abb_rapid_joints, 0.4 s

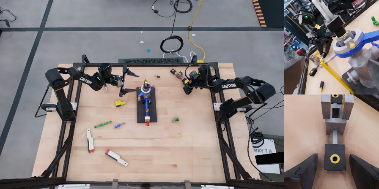R joints -56 82 16 19 -8 -8, 239 -270 15, 49 50 -71, 71 -70 0, 41. L joints 38 106 36 59 44 49, 166 54 128, -11 -98 -15, -75 18 -64, 79. Camera -300 -2 1023, 40 2 -92, 1 -100 -2
T_ROB_R: MoveAbsJ [-56.5,82.3,16.5,19.3,-8.3,-8.2], vmax, fine, tool0;
T_ROB_R: g_MoveTo 41.1;
T_ROB_L: MoveAbsJ [38.2,106.2,35.7,58.6,43.6,49.0], vmax, fine, tool0;
T_ROB_L: g_MoveTo 78.5;

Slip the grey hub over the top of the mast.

T_ROB_R: MoveAbsJ [-56.4,84.1,17.0,20.6,-8.3,-8.1], vmax, fine, tool0;
T_ROB_R: g_MoveTo 0.0;
T_ROB_L: g_MoveTo 79.2;
